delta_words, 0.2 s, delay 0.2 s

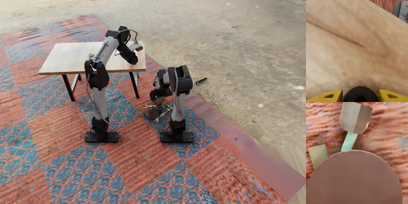R 46 950 1064, -17 92 36, 91 0 42, 93. L -119 687 1105, 42 85 31, 60 0 -80, 24. Camera 990, 0 68 73, 100 0 0

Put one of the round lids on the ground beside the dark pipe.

R down 5 near 5 tipnear 1 tipright 1 open 1 L right 0 tipaway 0 close 5
